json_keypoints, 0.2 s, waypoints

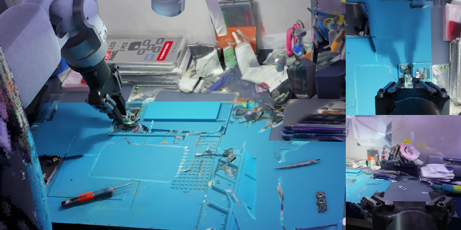R 424 -217 115, 95 16 -27, 17 -99 1, 102. L 720 322 31, 17 0 -98, 98 -4 17, 18. Camera -114 -196 852, 67 33 -66, 24 -94 -23
{"right": {"points": [310.1, -236.6, 147.2, 413.7, -157.5, 114.0, 434.3, -277.5, 115.4]}, "left": {"points": [698.7, 321.6, 148.8, 738.3, 320.7, 33.9, 700.8, 322.3, 27.3]}}

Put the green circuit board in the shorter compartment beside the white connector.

{"left": {"points": [698.0, 322.0, 141.6, 734.9, 322.2, 26.4, 704.6, 322.7, 20.9]}}
